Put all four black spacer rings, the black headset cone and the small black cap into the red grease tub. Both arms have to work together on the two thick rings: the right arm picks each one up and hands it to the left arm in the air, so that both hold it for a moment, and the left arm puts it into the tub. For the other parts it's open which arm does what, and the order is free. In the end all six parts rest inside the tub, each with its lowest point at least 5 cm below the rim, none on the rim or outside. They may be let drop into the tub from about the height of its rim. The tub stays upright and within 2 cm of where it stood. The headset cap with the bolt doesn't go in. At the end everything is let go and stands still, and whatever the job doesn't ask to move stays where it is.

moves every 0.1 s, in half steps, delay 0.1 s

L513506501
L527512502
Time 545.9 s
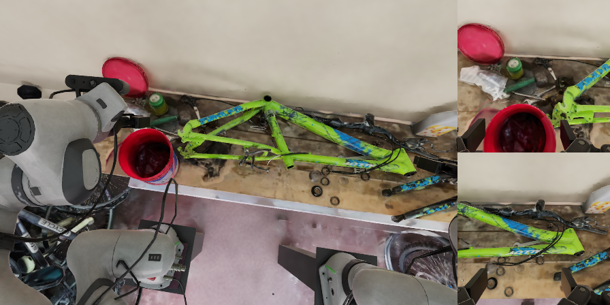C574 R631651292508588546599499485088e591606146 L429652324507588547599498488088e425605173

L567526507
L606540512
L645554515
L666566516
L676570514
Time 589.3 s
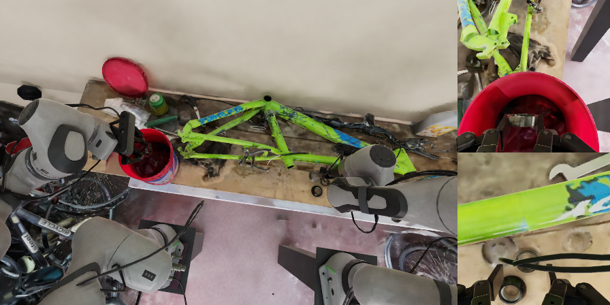C574 R599741295499600500596501470056e604580232 L427697314545590503502502400035e395594200

L484530485494498510490
L485524487494498510490
L485522487494498510490
L485522487494500510490
L487522487494500510490
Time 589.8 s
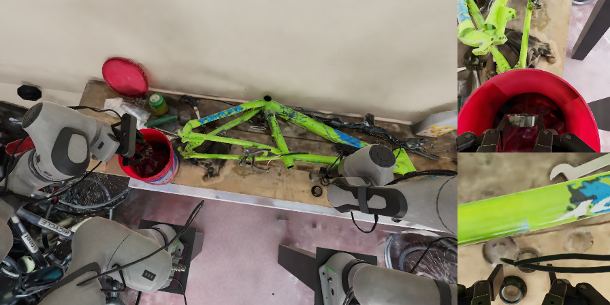C574 R598741295499600500596501471056e604580232 L427699313543590503502502400035e395593200

L489518488496500507490
L492512492
L495506495
L496502499
hold
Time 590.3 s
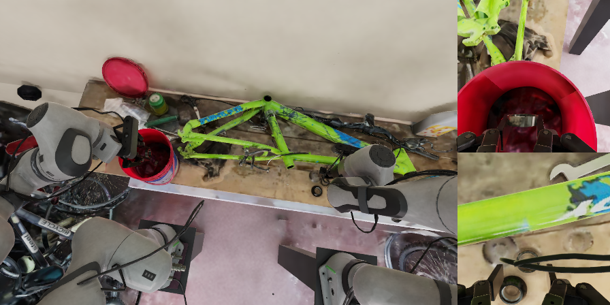C574 R598741295499600500596501471056e604580232 L425701312540592500502500400035e395593201

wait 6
R499500496
hold
hold
hold
hold
hold
R500506498500500500490 L502498500500500498522
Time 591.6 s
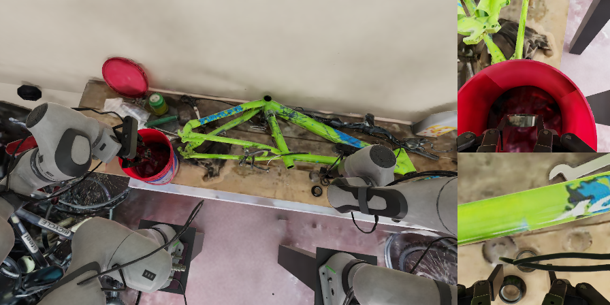C574 R599741295500600500596500471056e603580231 L425701312540592501502500400035e396593201

R500512498500500498490 L502498500500500498522
R500512498500500500493 L502498500500500498522
R500518500 L502498500500500500515
R500522502 L502498500500500500507
R500522502
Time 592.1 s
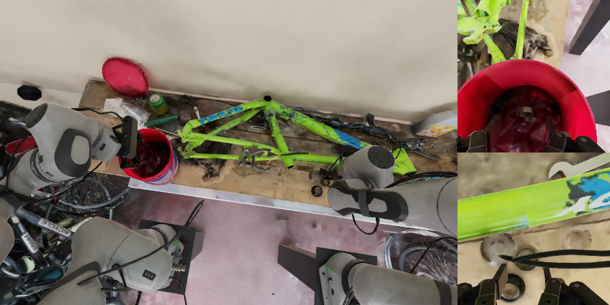C574 R599741294501600500596499471047e604580231 L425701312540592501503500400057e395593201

R499528502
R497532503
R495530505
R493532506
R491532506
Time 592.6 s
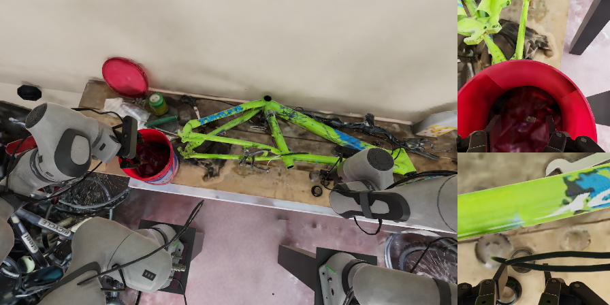C574 R600743293501600500596499471047e605581234 L425701312540592501503500400057e395593200

R492528508
R492528510
R494528510
R495526512
R495526512 Le491506498
